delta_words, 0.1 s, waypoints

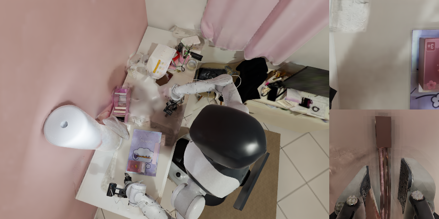R 47 1226 370, -26 89 -38, -82 0 57, 31. L -270 1100 -185, -54 84 6, 14 2 99, 119. Camera 1249, 0 96 30, 100 0 0

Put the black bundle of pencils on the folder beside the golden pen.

R down 12 away 1 tipaway 0 close 31 L down 1 near 1 tipaway 0 close 1
